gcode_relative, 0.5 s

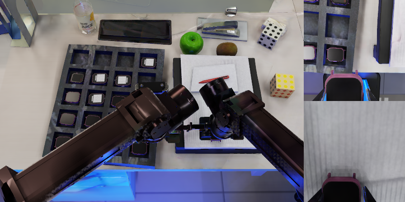R 309 -171 96, 18 0 -98, 1 -100 0, 38. L 275 1 195, 30 1 -95, 0 -100 -1, 38. Camera 1 0 914, 45 0 -90, 0 -100 -1

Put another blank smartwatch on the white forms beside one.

T1 G91 G1 X-0.6 Y-0.6 Z-0.3 A0.1 B0.0 C0.0 S49.0
T2 G91 G1 X0.0 Y0.0 Z0.0 A0.0 B0.0 C0.0 S28.1
